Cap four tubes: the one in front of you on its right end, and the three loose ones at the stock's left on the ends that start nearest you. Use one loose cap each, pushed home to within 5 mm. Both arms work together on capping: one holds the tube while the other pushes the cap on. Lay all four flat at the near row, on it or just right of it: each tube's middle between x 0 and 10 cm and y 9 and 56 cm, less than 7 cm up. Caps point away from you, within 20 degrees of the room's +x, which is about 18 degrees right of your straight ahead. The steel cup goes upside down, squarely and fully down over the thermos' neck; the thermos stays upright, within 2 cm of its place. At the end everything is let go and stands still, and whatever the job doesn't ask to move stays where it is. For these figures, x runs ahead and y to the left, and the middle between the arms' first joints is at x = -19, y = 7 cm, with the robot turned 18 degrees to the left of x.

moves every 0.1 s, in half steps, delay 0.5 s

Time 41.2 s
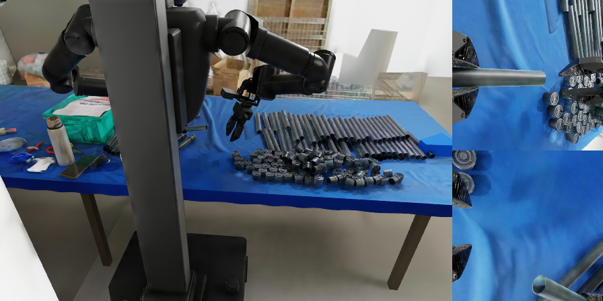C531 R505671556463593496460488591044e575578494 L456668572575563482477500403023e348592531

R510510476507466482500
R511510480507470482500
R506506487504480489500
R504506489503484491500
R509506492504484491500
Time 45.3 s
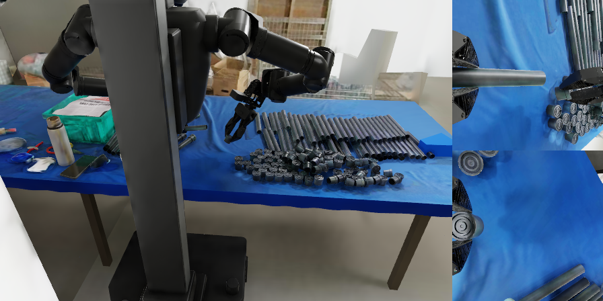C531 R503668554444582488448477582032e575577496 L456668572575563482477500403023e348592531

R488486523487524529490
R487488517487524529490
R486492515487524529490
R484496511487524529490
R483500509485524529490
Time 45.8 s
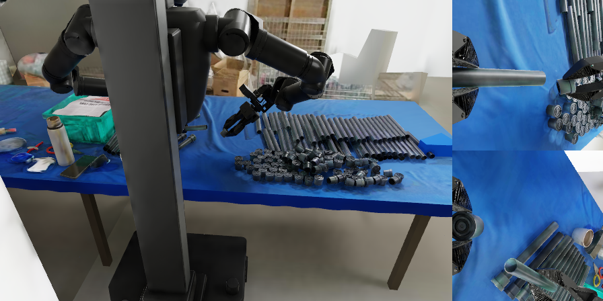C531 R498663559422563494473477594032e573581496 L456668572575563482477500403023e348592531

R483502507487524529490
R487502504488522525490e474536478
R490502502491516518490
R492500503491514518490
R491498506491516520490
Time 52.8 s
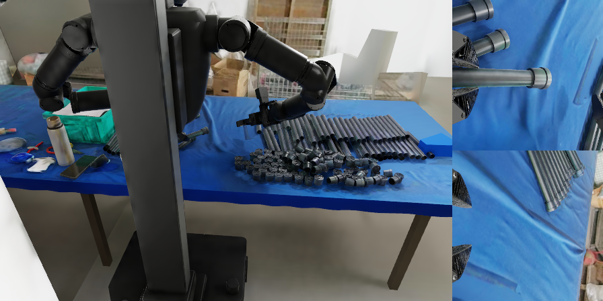C531 R520670596450554568584513553045e572584485 L458676564560571536554497416023e347602508

R527498538493520495500 L507506484496478501490
R528496542495520495500 L506512487498482500490
R540510542490526492500 L498516498501478504490
R529502537493520495500 L503516491498484502490
R526498534495518495500 L501520496498492500490
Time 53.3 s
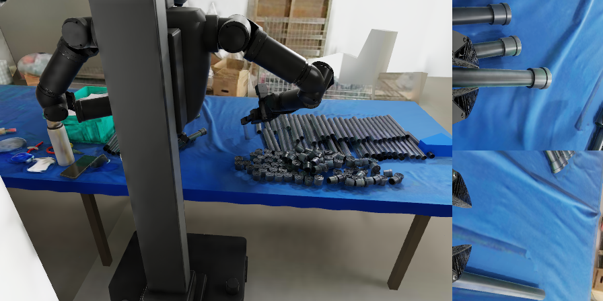C531 R530675604471566569595509530045e571586489 L457678563545574550574500433023e354608499

R528504530493518493500 L498522500
R521502527495514495500 L496524499500498502490
R519498525497512496500 L498520498
R515500518496510499500 L500516498500498500490
R513500516498508498500 L500514500
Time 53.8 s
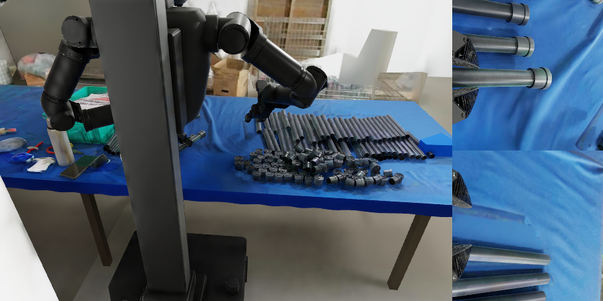C531 R538677613489573568599505511045e566591495 L458682561538575554583499444023e361612492

R515498516498508498500 L500514500
R512502512498508498500 L498514498
R513500514497508496500 L498512500
R510500510498506498500 L498512500
R506498509 L500508500
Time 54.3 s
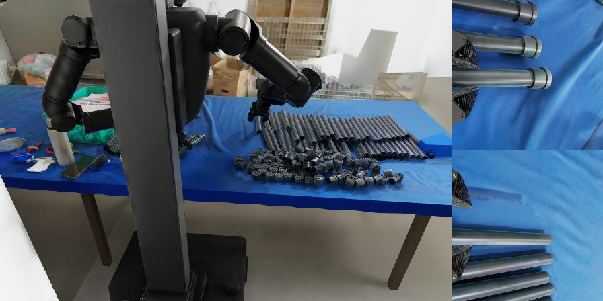C531 R542677618497575566600502502045e563593500 L458686561537575555584499445023e362612491

R505498503
hold
hold
hold
hold
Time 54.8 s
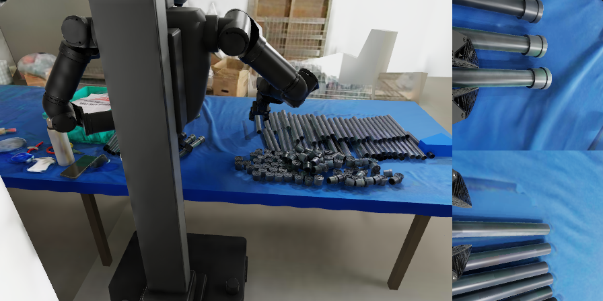C531 R544678620501577564600500497045e562594502 L458688560537575555584499445023e362612491

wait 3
R502518500500500500489 L498500500500500502514
R502538498500500500489 L498502500500500502509
R499552494498500498492 L500498500500500500507
R497552492 L502494500
R497532496500500500465 L502486500
R499512496500500500466 L502478500
R500504498500500500476 L502464502
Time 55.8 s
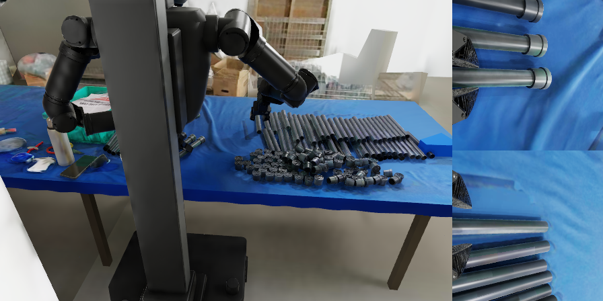C531 R545680620502576565600501497037e561595503 L458688560536575555584500445029e363613491

R499506496498500500478 L500454502500502500500
R499492496498500500478 L507452507500512500500
R499480496498500500478 L510456512500520500500
R493460495500494500490 L514460520502526500512
R488446492502490500490 L514464520502532500512
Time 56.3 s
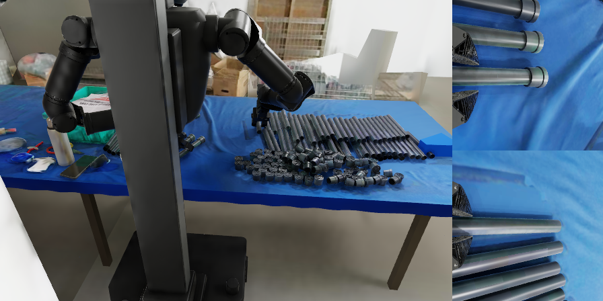C531 R544686620502576565600500496023e559597503 L459684560537575555583500445031e362612493

R475454476502480500490 L516468520502534502509
R461470462502470500490 L516468520504532501500
R453488452500464498490 L517468517502532500500
R448496446500460498490e522478474 L515470516502532502500
R468498467500476500490e511490482 L509480515502518502500
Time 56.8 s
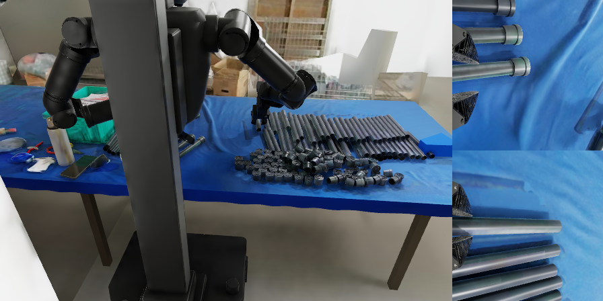C531 R542678618498577564600501502023e563593501 L462675562548576544569499427040e359610501

R470496467498478500490 L510480512502520500500
R458490459500468500490 L514478508500530500500
R468496469500478500490 L503482518502518502500
R467500465500476500490 L505484515502518502500
R455494455500464498490 L513482506500528502500
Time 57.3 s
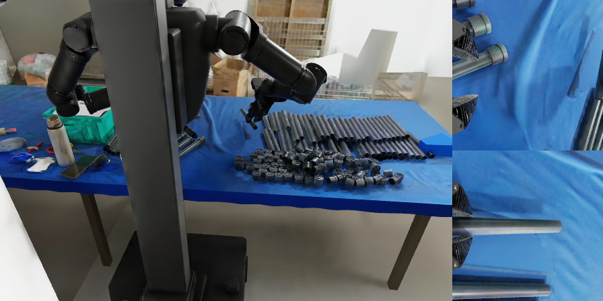C531 R532676608482577562596501528023e569588496 L466669566556576533551500414042e356607515

R470498467500476498490 L507484515502518502500
R466496470500478500490 L506484513502518502500
R454492458500466500490 L512482508500528502500
R466494470500476500490 L507482515502518502500
R468494471502478500490 L507488515502518502500
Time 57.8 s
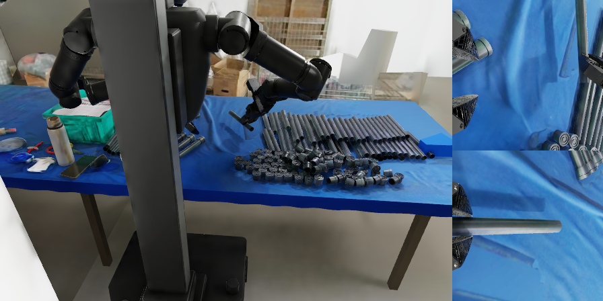C531 R523674599467577555586500552023e572584494 L469664566563576519530499405042e356602525

R456492459502466500490 L516490507500528502500
R466496468500476500490 L511492514502518502500
R468494469500478500490 L516498511502518500500
R456490459500466500490 L523504506498528500500
R466494470500476502490 L516502511500518502500
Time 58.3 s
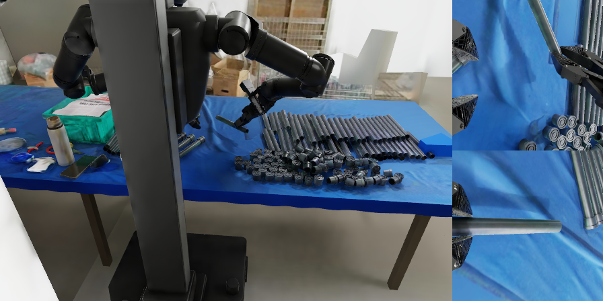C531 R514672591456577547573500569023e574580493 L472661568565576507512499401042e357597535

R471494473500478500490e497506496 L514502512502516502500
R467496465500472498490 L519504505500520500500
R464492470500478502490 L516504509500516502500
R471494475500482502490 L509504506500510502500
R475496476500482500490 L509500503502508500500
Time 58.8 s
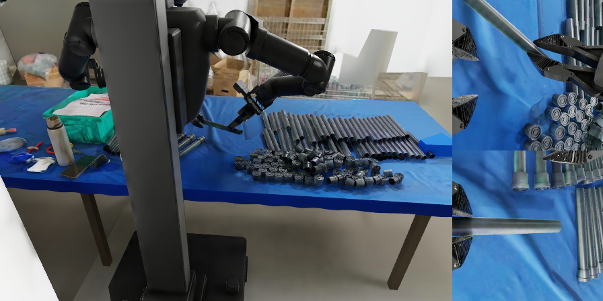C531 R504671582445576534553501585023e575579494 L476659571565576495492500400042e361592543

R478496480502484500490 L507500503
R479496486502486502490 L504500501500504500500
R481496487500490500490
R488498492500494500490 L502500502
R488496490500492502490
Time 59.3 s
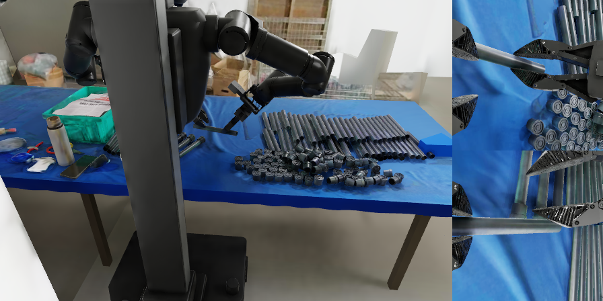C531 R497670574440577522535500594023e574579494 L479660572563577487479500402042e365590548

R488498490500490500490
R488500490500492500490
R488498492500494500490
R493498493
R496498499
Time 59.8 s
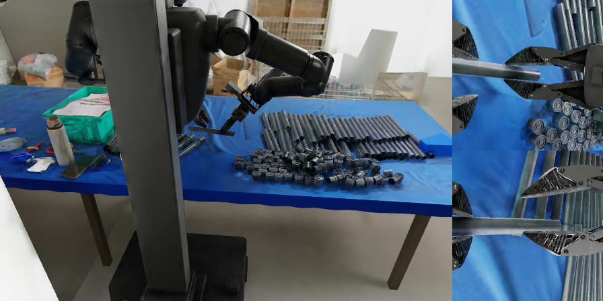C531 R494669571438577517527500596023e574579494 L480660572563577485478500402042e365590549

hold
hold
L504512499
L508524501
L509536496
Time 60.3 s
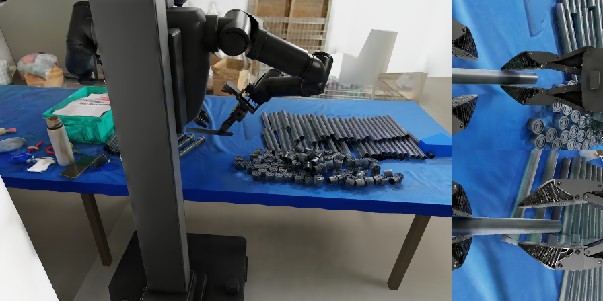C531 R492669570438577515524500597023e574580495 L480660572563577485478500403042e366590549

L509542496498502500500
L506540497
L500536498
L497522496500500500460
L497510496500500500460
L500502498500500500468
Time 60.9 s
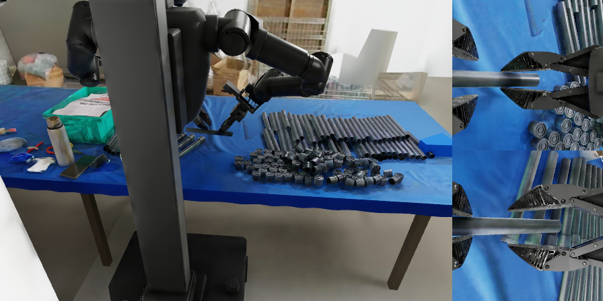C531 R492669570438577515523500597023e574580495 L482666573563576485477500403042e368592548

L498502500500498500478
R498498498500500500522 L498502500500498500478
R498498500500500500522 L498502500500500500478
R510494498500500502519 L487500504
R526494495500500500508 L477498506
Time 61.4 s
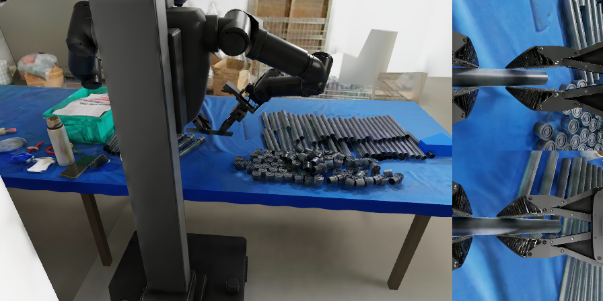C531 R492669570438577515523500597023e574580495 L482670572563576485476500403023e369594547

R547496487497504496500 L453498511
R556492482497506494500 L439496513
R550498473494514489500 L429496511499498492490
R537504467489520484500 L429492503496498487490
R516504475492512489500 L453498498497498492490
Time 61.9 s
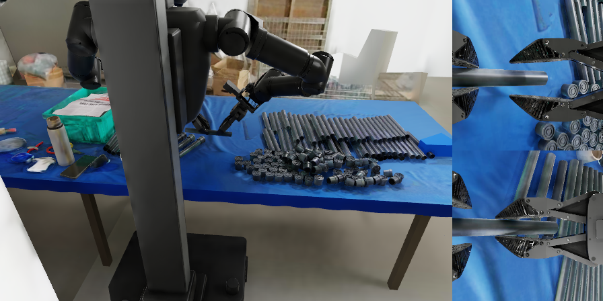C531 R494668569437576515523500597043e575578494 L480671573562577485477500403023e366593546

R512504475492514487500 L459494495496498489490
R518514464486524480500 L453486486496500478490
R515512457486526480500 L446498492495498485490
R513510457486526480500 L460502493496498491490
R515510457486526478500 L487494498499500492490
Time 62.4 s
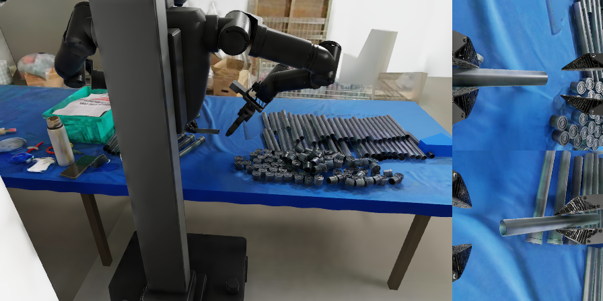C531 R503667563445582516533504594044e579570491 L464671574567573484477499403023e354590541

R511508459486526480500 L494500501
R511510461486528480500 L500498500
R514512463486528478500e467564500
R512510463486526480500 L502496500
R511510470487524484500 L502496500
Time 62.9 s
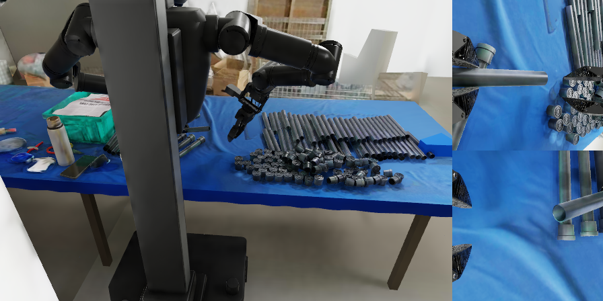C531 R509672551468594514558507581044e577574491 L456668572575563482477500403023e347588535

R511508480490518488500
R509508484492514491500e494508509
R511508484494514491500e507488515
R517508481494510489500
R511506482494508491500
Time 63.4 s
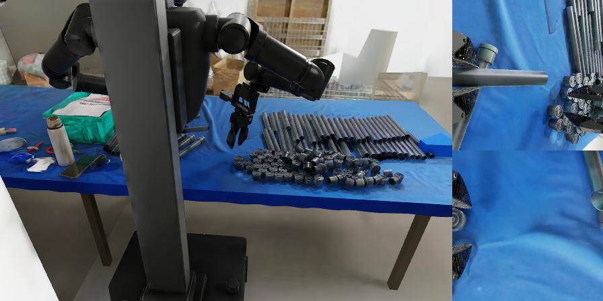C531 R512674542487599508575505566044e572584491 L456668572576563482477500403023e347588534

R508506486495508493500
R508506486495508493500e512482520
R508506486495508493500e514476522
R514504487495504493500
R507504495
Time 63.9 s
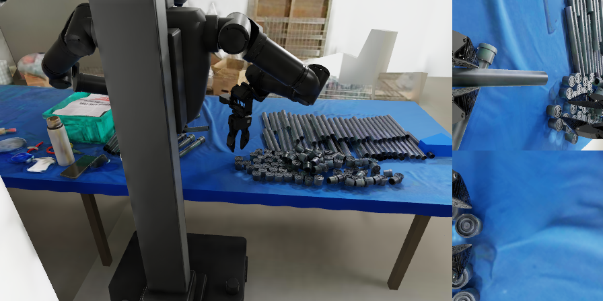C531 R514675538495600504582502557044e569587493 L456668572576563482477500403023e347588534

R506502501
hold
hold
hold
hold
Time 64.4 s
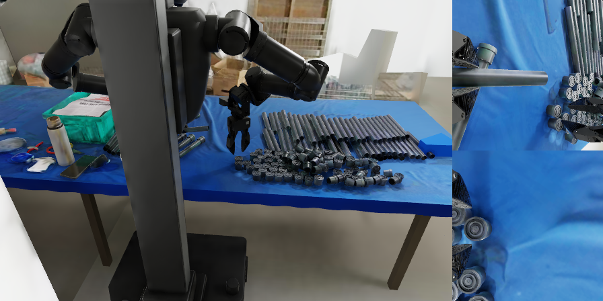C531 R514676535499600499585501552044e570586496 L456668572576563482477500403023e347588534

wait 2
R502520500
R502540500
R499548496
R497550496
R499530494500500500460e501498508
R499510494500500500460e508486511
R502500498500498500466
R498500498500500500469
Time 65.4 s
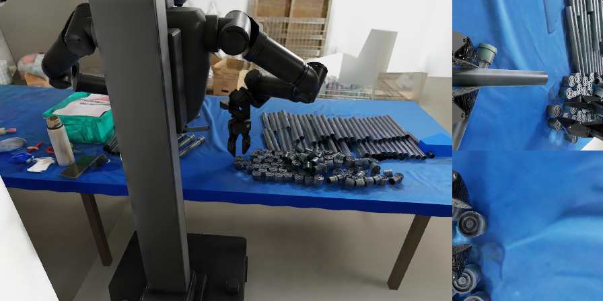C531 R515683536500600500585500552044e569587496 L456668572576563482477500403023e347588534

R498486500500500500469
R498470500500500502468
R498456511505496505490
R497450519510494510490
R489458526514490520490e536444485
